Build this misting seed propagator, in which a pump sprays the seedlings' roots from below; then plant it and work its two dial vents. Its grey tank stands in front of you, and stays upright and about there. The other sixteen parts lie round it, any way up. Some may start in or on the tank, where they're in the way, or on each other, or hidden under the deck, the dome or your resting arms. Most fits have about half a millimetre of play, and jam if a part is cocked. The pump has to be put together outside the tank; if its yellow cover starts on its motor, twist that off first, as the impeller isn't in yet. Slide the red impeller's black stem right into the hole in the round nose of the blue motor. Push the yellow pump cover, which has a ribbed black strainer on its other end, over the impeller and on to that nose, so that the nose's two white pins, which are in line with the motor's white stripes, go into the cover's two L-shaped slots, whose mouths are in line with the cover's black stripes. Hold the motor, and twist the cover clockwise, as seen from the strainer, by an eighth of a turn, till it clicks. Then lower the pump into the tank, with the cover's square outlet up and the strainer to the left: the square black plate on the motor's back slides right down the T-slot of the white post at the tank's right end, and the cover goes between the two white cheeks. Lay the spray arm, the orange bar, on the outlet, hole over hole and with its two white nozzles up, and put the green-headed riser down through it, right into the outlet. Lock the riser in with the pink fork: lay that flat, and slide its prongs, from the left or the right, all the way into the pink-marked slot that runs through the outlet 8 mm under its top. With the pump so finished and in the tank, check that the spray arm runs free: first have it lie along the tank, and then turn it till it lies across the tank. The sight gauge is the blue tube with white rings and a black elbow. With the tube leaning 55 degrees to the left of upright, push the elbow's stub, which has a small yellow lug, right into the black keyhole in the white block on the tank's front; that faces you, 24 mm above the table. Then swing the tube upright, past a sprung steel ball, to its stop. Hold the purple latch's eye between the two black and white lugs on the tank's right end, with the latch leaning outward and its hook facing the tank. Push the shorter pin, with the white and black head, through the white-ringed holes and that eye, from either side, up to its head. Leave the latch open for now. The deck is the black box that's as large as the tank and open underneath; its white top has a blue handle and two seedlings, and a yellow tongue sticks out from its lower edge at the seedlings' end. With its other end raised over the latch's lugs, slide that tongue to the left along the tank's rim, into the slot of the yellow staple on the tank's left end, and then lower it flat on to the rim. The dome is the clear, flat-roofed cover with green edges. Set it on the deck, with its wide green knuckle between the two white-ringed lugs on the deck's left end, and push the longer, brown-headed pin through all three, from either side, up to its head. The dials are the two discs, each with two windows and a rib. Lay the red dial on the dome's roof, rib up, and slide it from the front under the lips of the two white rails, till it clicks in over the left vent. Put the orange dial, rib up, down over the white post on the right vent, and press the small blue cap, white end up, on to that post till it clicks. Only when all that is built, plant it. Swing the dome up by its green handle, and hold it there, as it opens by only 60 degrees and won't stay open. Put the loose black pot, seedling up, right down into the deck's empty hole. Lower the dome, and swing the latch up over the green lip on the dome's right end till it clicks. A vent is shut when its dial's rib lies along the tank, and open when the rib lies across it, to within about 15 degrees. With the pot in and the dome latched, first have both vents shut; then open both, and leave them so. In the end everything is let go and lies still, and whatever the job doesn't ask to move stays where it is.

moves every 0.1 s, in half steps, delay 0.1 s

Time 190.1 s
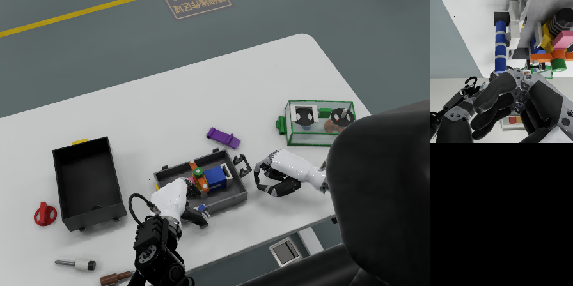C556 R525726375411526462454453575000e620678324 L493706354575557535459498591034e457682252

hold
R498474514491508501500 L472488497503498497500
R493448527484514503500 L444480492504496495500
R488430530482514505500 L428482487502496494500
R493456517489508503500 L457492490
R492466518489508501540 L455490490501498498500e499498479
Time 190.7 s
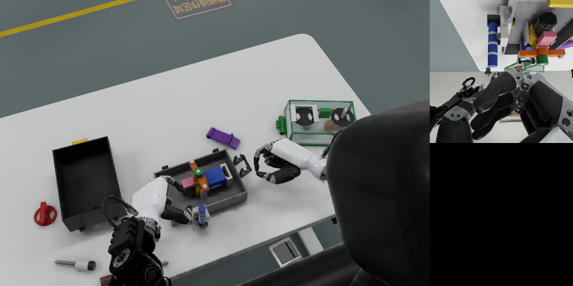C556 R524716380407521468463461584000e622676325 L483702353576553538457497590034e454680248

R491470527482512496540 L445482489502498494500e495494475
R487456534482514498540 L437482486502498492500
R485470533483514494521 L431482486502498494500
R486488531484514491512 L427482487500496494500
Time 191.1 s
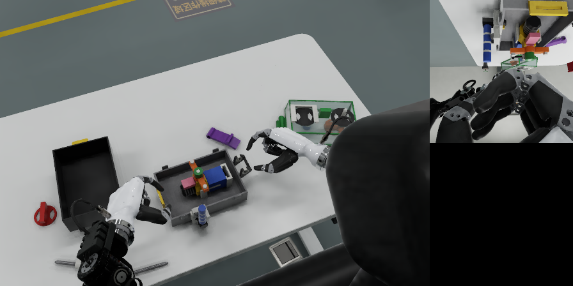C556 R523712387405520476471474592048e622675328 L471697351578547541455497589034e451677244

R484492531484514491505 L429482486500496494500
R484494531484514491500 L429482486502498494500
R484494531487514489500 L428484487502498494500
R484496531487514487500 L428484487502496494500
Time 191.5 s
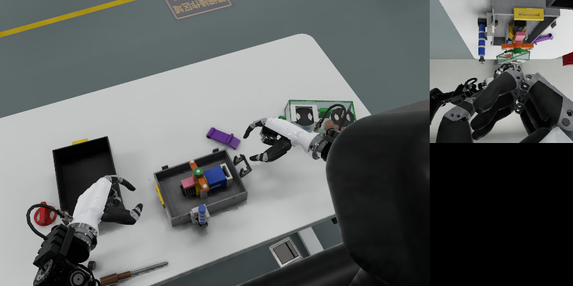C556 R521712393405525483479486597050e619674331 L459693349580542543454498589034e446673240

R483496528488514486500 L428480487502496494500
R483496528490514484500 L428480487501496492500
R484498529490514484500 L428480487502496492500
R485504527493514483500 L430476490502496494500
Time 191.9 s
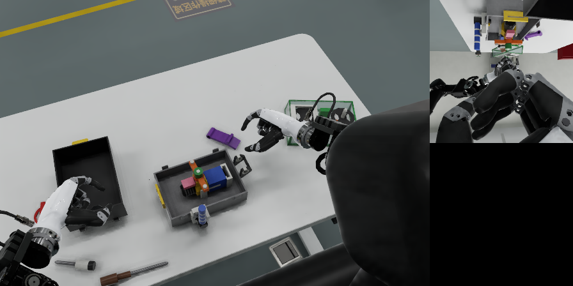C556 R519712400407537492491498600050e611674337 L443688346581536546451499587034e442668238

R485510527493516483500 L430476490502496494500
R483514526493516483500 L427474491504496495500
R483526526495516484500 L428476489502496492500
R484538524497516482500 L430474490502496492500
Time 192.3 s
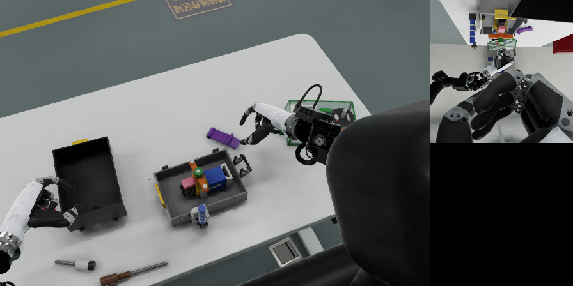C556 R517716406412548502503502600050e600675339 L430683344582530549449500586034e438664238

R488540519497516484500 L435474494504496495500
R490526511497512489500e390568423 L455480496
R490540499490516493500e409540443 L479488500e485478500
R486544498491514495500 L494494500e489482496
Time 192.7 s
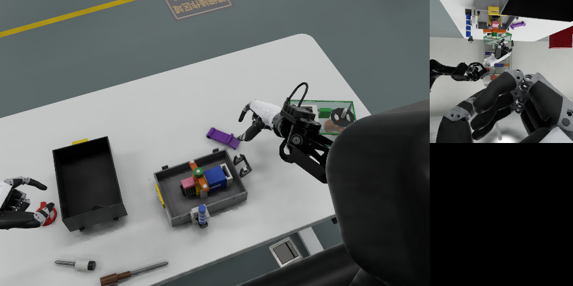C556 R516723410418556509512502599050e586681333 L421680343582527551447501585034e435660239

R489528507497510495500 L494496498
R492520506499506496500 L496498499
R494516506499506496500 L498500499
R494514504
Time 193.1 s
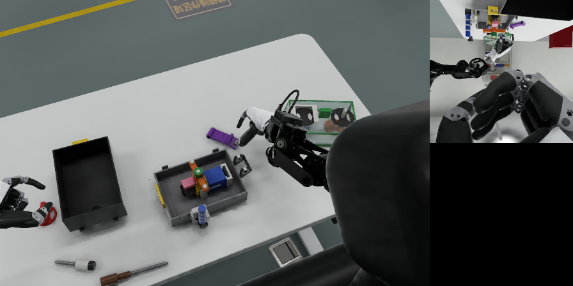C556 R515728412421560514518502598050e578681331 L421680343582528551447500585034e434659239

R495510503501504498500
R497510503
R495510503499502497500
R494510504499504497500
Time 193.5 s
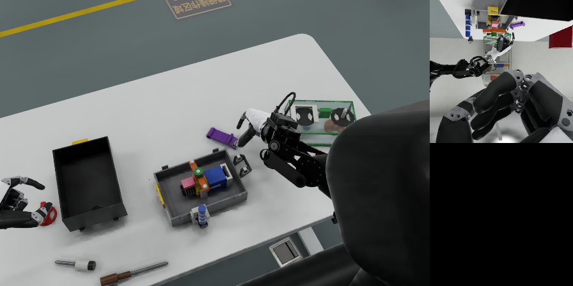C556 R515730413422561515521502598050e576680331 L420680343582528551447500585034e434659239

R494506504
R496504501 Le494490498
Le494490498
hold
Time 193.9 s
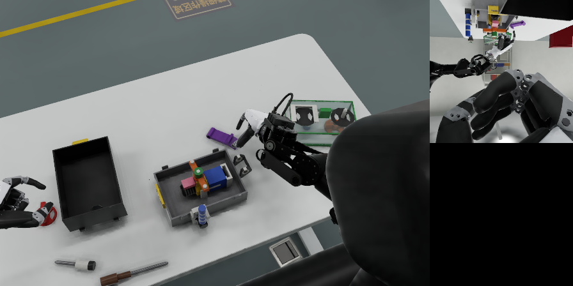C556 R514731414423562517523502597050e574680332 L420680343582528551447500585034e434658239

hold
hold
hold
hold
